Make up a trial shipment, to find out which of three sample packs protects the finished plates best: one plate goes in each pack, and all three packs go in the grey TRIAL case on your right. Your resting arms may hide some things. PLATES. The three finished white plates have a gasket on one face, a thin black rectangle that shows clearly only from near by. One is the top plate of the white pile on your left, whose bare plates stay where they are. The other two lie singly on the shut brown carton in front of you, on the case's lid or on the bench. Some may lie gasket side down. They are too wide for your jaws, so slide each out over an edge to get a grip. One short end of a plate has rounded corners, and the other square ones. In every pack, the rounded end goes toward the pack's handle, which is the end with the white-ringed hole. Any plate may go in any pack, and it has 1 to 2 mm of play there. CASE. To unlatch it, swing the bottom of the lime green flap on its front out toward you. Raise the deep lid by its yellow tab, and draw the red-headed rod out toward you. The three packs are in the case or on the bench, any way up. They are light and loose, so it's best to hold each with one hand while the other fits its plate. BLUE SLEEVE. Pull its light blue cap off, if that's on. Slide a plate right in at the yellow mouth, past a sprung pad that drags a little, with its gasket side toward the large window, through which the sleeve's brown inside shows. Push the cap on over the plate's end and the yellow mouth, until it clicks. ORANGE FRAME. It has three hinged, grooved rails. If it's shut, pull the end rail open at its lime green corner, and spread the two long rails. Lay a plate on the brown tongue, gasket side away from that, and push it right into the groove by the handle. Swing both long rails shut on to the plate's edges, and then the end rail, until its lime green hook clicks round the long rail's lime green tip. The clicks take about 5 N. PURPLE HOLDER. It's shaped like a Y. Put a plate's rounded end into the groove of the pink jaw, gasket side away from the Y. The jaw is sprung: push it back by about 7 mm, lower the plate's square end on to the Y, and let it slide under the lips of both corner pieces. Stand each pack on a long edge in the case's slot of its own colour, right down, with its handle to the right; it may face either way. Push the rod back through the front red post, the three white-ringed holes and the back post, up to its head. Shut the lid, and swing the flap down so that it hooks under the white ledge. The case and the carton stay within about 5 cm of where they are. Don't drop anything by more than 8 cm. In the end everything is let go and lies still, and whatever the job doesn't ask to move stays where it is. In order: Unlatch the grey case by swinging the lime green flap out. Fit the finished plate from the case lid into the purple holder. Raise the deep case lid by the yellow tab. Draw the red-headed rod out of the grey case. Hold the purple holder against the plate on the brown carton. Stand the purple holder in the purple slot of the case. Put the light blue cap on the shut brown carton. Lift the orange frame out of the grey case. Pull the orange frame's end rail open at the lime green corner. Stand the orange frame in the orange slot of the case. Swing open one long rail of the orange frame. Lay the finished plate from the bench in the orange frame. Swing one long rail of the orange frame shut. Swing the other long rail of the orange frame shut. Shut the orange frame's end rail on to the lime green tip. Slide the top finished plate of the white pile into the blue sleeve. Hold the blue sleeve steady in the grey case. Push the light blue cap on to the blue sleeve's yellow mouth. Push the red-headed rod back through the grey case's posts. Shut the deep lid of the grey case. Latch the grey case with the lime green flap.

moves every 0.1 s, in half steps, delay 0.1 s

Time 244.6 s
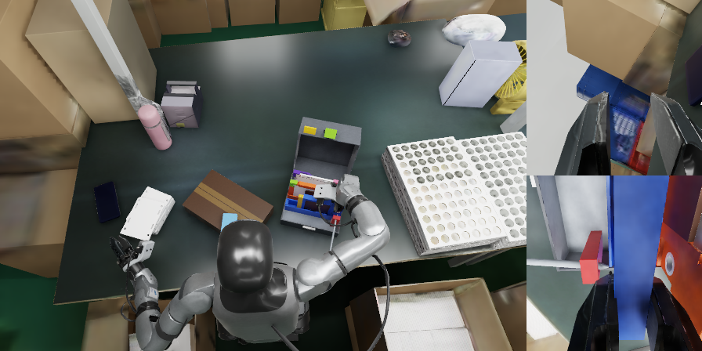C561 R557755357502600501525498597017e563688315 L376742327438479576520589541029e424728256

L505520488485510513500
L504524490483510515500
L508526492483514517500
L502520490485510513500
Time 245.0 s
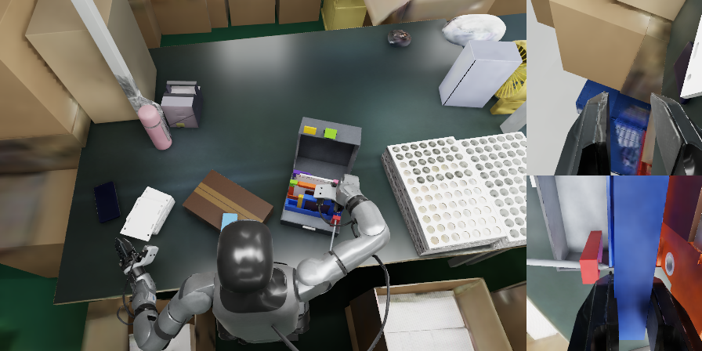C561 R557755357502600501525498597017e563688315 L378746327446482582516594531029e423727256

L502520490487510511500
L502518492487510511500
L502522494485510511500
L502520494485508511500
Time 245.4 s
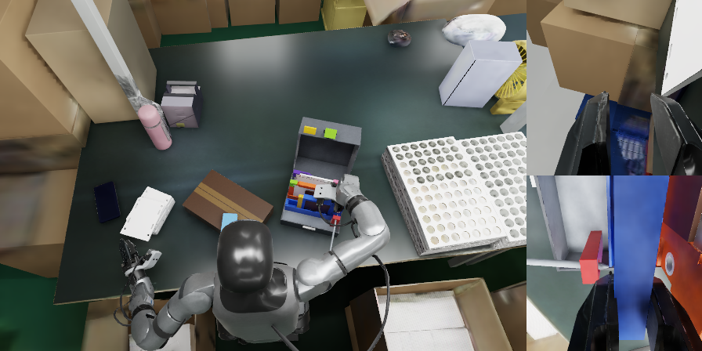C561 R557755357502600501525498597017e563688315 L381750327454485588512597523029e422726258

L500516492490506510500
L498514492490506508500
L498514494490506508500
L498512494492506508500
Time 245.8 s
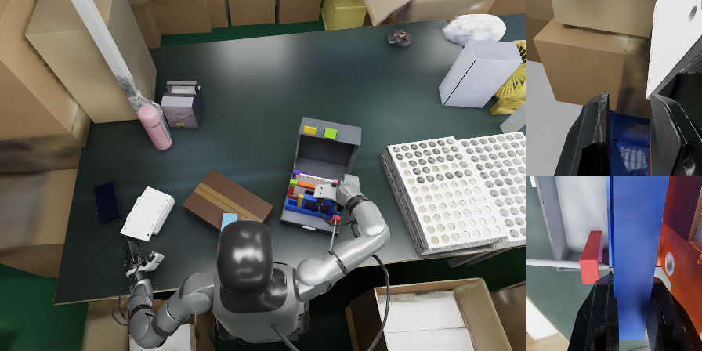C561 R557755357502600501525498597017e563688315 L382754327461489591509598516029e421726259

L496512492492504508500
L496510492492504506500
L494510492492502506500
L494508494494502506500
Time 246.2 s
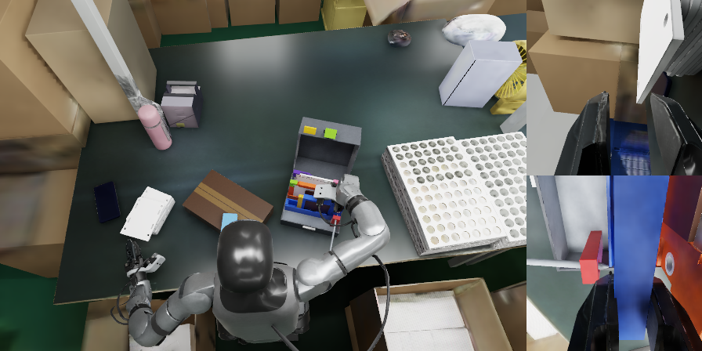C561 R557755357502600501525498597017e563688315 L384756328466492594507599511029e420726260

L494508494494502506500
L494506492494502506500
L494506492494502506500
L494506492494502506500
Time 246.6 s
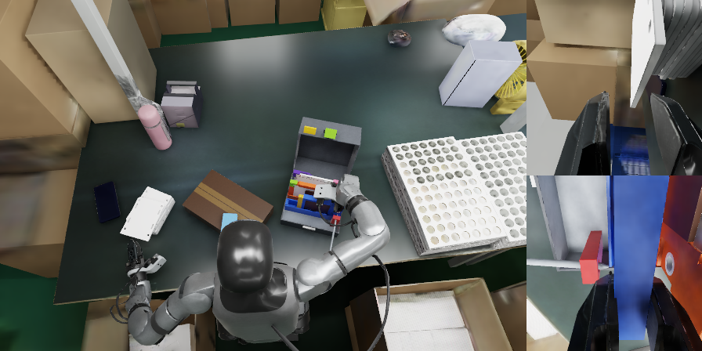C561 R557755357502600501525498597017e563688315 L385758328469494595505600508029e420726261

L492508494494502506500
L492508494494502506500
L492508492494502506500
L494508492494502504500
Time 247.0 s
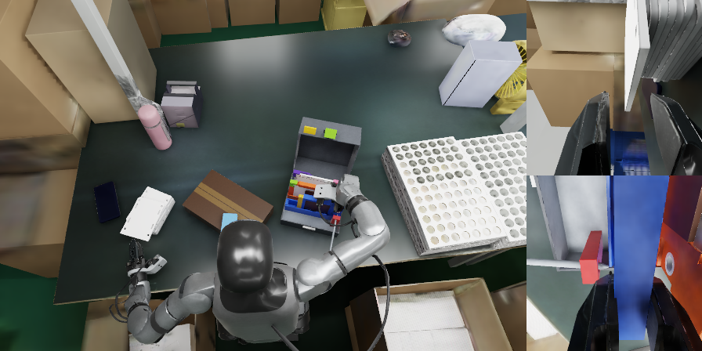C561 R557755357502600501525498597017e563688315 L385759329472496596503600505029e419726262

L494506492494502504500
L492504492
L490500492
L488498491
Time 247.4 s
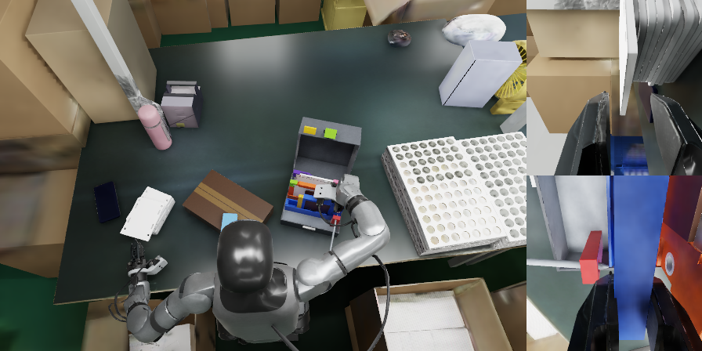C561 R557755357502600501525498597017e563688315 L386760329475498597502600502029e419726262

L488498491
L488498491
L488498491
L492496494
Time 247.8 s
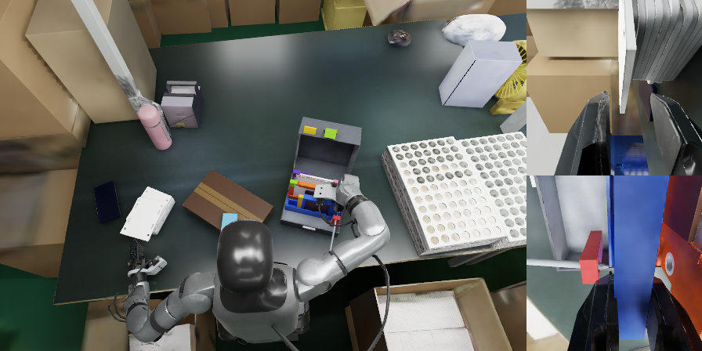C561 R557755357502600501525498597017e563688315 L386760328474499597501600502029e419726263

L494498496
hold
hold
hold
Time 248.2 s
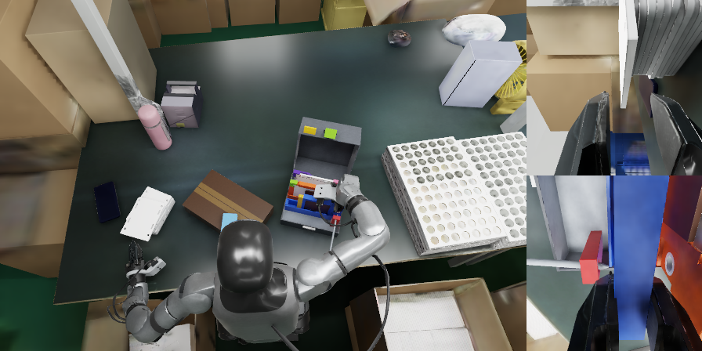C561 R557755357502600501525498597017e563688315 L385760328474499596501600501029e419726262

hold
R500490500 L497498514
R500480500 L493500524
R500470500 L491502530
R500472500 L493506524498498500500
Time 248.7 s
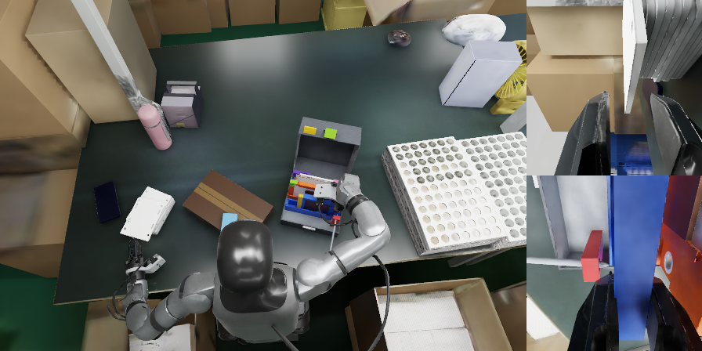C561 R557754357501600501525498597017e564687315 L384759331474497596500600503029e418726264

R500472500 L495508520
R500468498 L493506522
R500464498 L493508522
R500464498502498500490 L495508518
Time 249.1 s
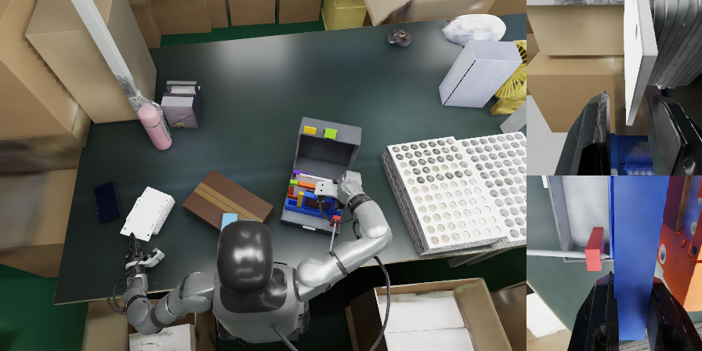C561 R557749357501600501525498597017e564686313 L383759335473497596500600503029e418728267

R500464498 L497508514
R500462500 L499506512
R500462502506500498490 L502506508
R500462502506500498490 L504506506
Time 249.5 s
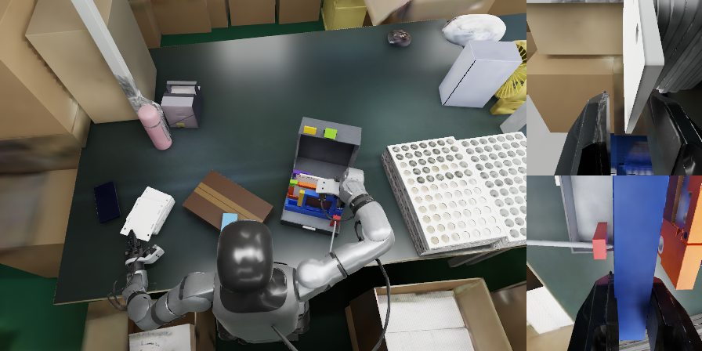C561 R557743356501600501525499597017e564684311 L382760337472497596501600503029e418728270

R500462502506500498490 L504504504
R494462504506498498490 L504504504
R490464502508498496490 L504504502
R486464501508500496490 L502504502
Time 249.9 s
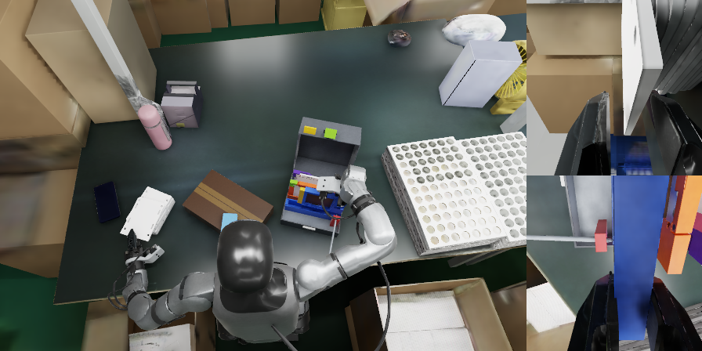C561 R557738355501600504525496597017e565682309 L382760338472498596501600502029e418729270

R486464501508500496490 L502502502
R492472504506500496490
R488476499506498496490 L502500500500500500472
R484476497506498496490 L502502500500500500472
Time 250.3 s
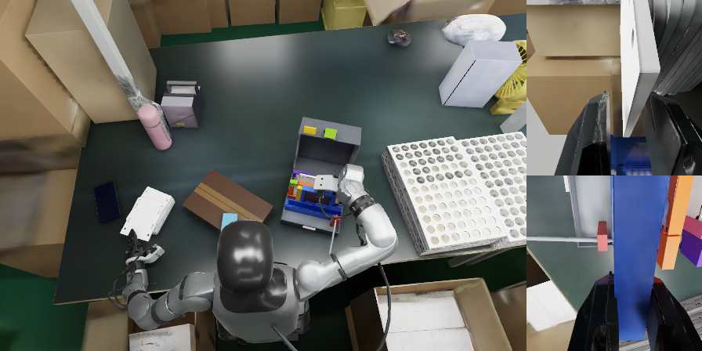C561 R554733355503600506525494597017e565680308 L382760338473498596501600502022e418729270

R478472495508496496490 L500502500500500500486
R478472495508496496490
R478472493508496496490
R478472495506498494490
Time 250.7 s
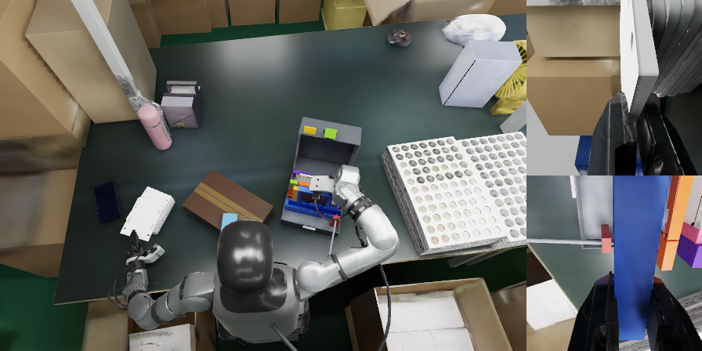C561 R551730353504600509522491597017e565679307 L382760338473498596501600502005e418729270

R482476497506498496490
R480482495506496496490
R474488493506492496490
R470490491504492496490
